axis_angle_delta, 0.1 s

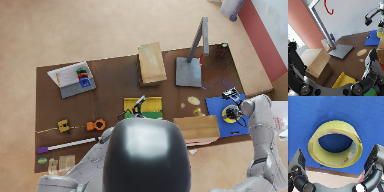R 473 -470 40, 14 7 -99, 50 -87 1, 121. L 401 -32 233, 66 -71 23, -59 -68 -42, 121. Camera 74 -3 1224, 35 2 -93, 10 -99 1

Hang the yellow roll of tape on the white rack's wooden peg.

right position: 0.0 0.1 -0.8; rotation: 0.10 0.92 0.38 0.3
left position: 0.0 0.0 0.0; rotation: -0.22 -0.32 -0.92 0.1
